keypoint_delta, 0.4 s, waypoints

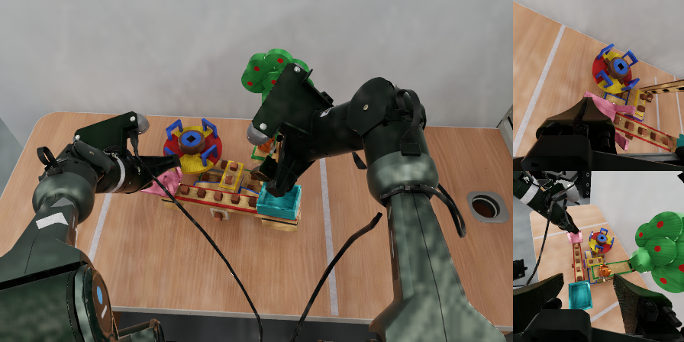R 23 478 379, -52 77 38, 45 -13 88, 79. L -192 598 420, 18 81 56, 95 -29 13, 0. Camera 712, 0 81 58, 100 0 0

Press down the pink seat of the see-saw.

R500500500498501496502499504 L494525502497503496498503496
